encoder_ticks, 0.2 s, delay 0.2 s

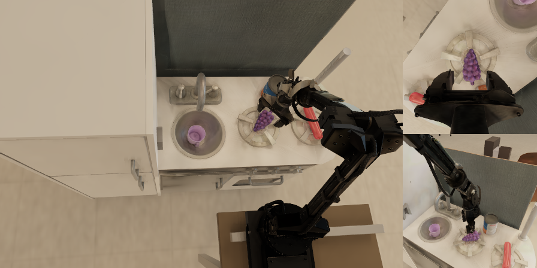R joints -6 22 31 3 38 37, 290 -31 125, 0 1 -100, 72 70 1, 49. Camera 3 250 850, 31 -12 -94, -5 -99 11
1975,2298,2401,2084,2475,2467,49

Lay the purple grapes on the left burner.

1969,2212,2425,2069,2539,2481,50
